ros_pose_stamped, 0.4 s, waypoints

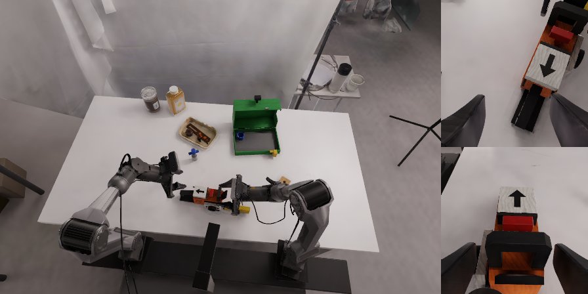R 200 -18 92, 9 89 -45, 100 -9 1, 69. L 231 142 153, 21 -59 -78, -95 -32 -1, 55. Camera -150 -30 1059, 51 2 -86, 6 -100 1
right_pose: {position: {x: 0.1999, y: -0.0183, z: 0.0918}, orientation: {x: -0.629, y: -0.575, z: -0.389, w: 0.349}}
right_gripper: {position: 0.0695}
left_pose: {position: {x: 0.2307, y: 0.1420, z: 0.1526}, orientation: {x: 0.765, y: -0.553, z: 0.271, w: 0.188}}
left_gripper: {position: 0.0546}

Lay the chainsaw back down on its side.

right_pose: {position: {x: 0.1987, y: -0.0390, z: 0.1179}, orientation: {x: -0.641, y: -0.567, z: -0.392, w: 0.338}}
right_gripper: {position: 0.0699}
left_pose: {position: {x: 0.2252, y: 0.1915, z: 0.1676}, orientation: {x: 0.822, y: -0.435, z: 0.326, w: 0.173}}
left_gripper: {position: 0.0548}
